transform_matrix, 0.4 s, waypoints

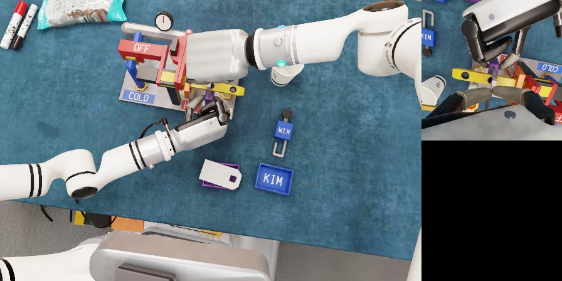R 372 -10 196, 0 0 -100, -16 99 0, 0, tips -4 84 121, -1 110 126, -9 86 77, -27 85 72, -46 91 69. L 365 -8 123, 96 4 -28, 4 -100 0, 17, tips -2 75 133, 0 117 140, 10 86 85, 28 87 81, 46 93 78. Camera 127 -52 755, 22 4 -97, 15 -99 -1
right matrix: -0.987 -0.162 0.002 0.372 -0.162 0.987 0.001 -0.010 -0.002 0.001 -1.000 0.196; gripper: 0.000; thumb: -0.004 0.084 0.121; index: -0.001 0.110 0.126; middle: -0.009 0.086 0.077; ring: -0.027 0.085 0.072; little: -0.046 0.091 0.069
left matrix: 0.277 0.042 0.960 0.365 0.013 -0.999 0.039 -0.008 0.961 0.002 -0.278 0.123; gripper: 0.017; thumb: -0.002 0.075 0.133; index: 0.000 0.117 0.140; middle: 0.010 0.086 0.085; ring: 0.028 0.087 0.081; little: 0.046 0.093 0.078

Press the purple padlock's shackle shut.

right matrix: -0.988 -0.155 -0.008 0.371 -0.155 0.988 0.003 -0.010 0.007 0.004 -1.000 0.178
left matrix: 0.280 0.041 0.959 0.364 0.014 -0.999 0.039 -0.008 0.960 0.003 -0.280 0.123; gripper: 0.000
